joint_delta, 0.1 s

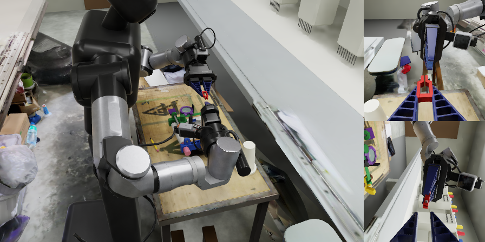R joints -13 -71 19 -102 -158 67 75, 295 -127 290, -5 100 -7, -7 7 99, 18. L joints -21 30 -13 -121 98 61 138, 303 -56 291, 5 -99 -9, -100 -6 6, 18. Camera 113 -981 905, 9 78 -62, 99 -12 0

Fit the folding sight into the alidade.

R490456484553546581441499 L461557471421372497289482
